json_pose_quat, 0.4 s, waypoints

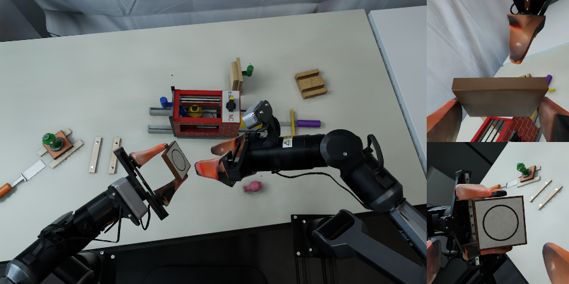R 163 -34 326, 19 88 -43, 54 -46 -71, 82. L 174 45 279, 50 -87 -6, -76 -40 -52, 64. Camera 6 -2 869, 32 -7 -94, -14 -99 2
{"right": {"position": [0.163, -0.034, 0.326], "rotation": [0.484, -0.822, -0.194, -0.227], "gripper": 0.082}, "left": {"position": [0.174, 0.045, 0.279], "rotation": [0.170, 0.508, -0.523, 0.663], "gripper": 0.064}}

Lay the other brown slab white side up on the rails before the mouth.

{"right": {"position": [0.163, -0.019, 0.330], "rotation": [0.494, -0.803, -0.234, -0.235], "gripper": 0.083}, "left": {"position": [0.168, 0.047, 0.299], "rotation": [0.215, 0.498, -0.482, 0.688], "gripper": 0.052}}
